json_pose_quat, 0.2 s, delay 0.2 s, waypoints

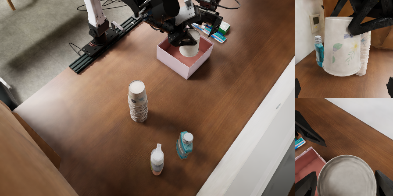R 428 -150 297, 58 56 -59, 69 -72 -1, 60. L 407 -68 249, 25 -97 -1, -97 -25 2, 95. Camera 665 -661 871, -30 35 -89, 76 65 0
{"right": {"position": [0.428, -0.150, 0.297], "rotation": [0.173, -0.827, -0.330, -0.420], "gripper": 0.060}, "left": {"position": [0.407, -0.068, 0.249], "rotation": [0.437, 0.567, -0.430, 0.550], "gripper": 0.095}}

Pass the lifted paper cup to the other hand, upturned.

{"right": {"position": [0.422, -0.129, 0.297], "rotation": [0.170, -0.830, -0.325, -0.420], "gripper": 0.055}, "left": {"rotation": [0.437, 0.568, -0.430, 0.549]}}
